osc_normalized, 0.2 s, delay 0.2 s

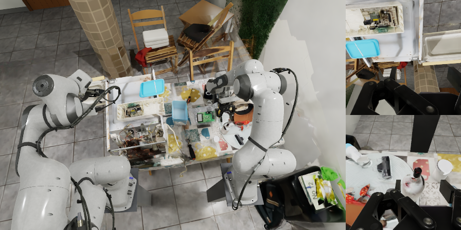R 394 -361 144, -75 -14 -64, -18 98 -1, 72. L 352 407 593, 49 -2 -87, -1 100 -3, 88. Camera -174 32 1330, 47 -1 -88, -5 -100 -2

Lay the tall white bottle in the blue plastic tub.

[0.000, 0.000, 0.000, 0.000, 0.000, 0.000, -0.61, 0.000, 0.000, 0.000, 0.000, 0.000, 0.000, -1.00]
